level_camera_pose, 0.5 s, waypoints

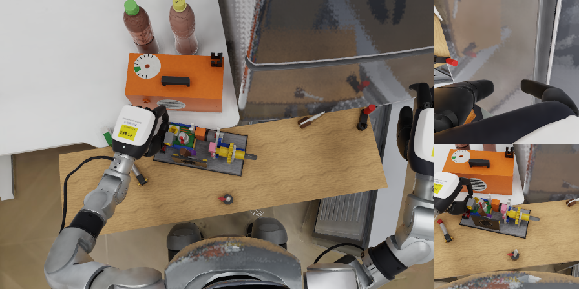R 374 610 220, 1 60 80, -4 -80 60, 36, tips -19 97 190, -19 147 197, -18 100 111, -38 101 108, -57 106 101. L -130 837 241, 54 75 39, 8 -50 86, 0, tips 9 114 181, 11 128 187, 12 102 112, 31 108 109, 49 113 101. Camera 891, 0 98 21, 100 0 0
R594653305501560580496420560036t500500500i500500500m500500500r500500500l500500500 L468709310554575539508450586000t500500500i500500500m500500500r500500500l500500500

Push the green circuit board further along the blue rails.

R594653305500560580496420560040i500499500 L469709310554575538509450586000
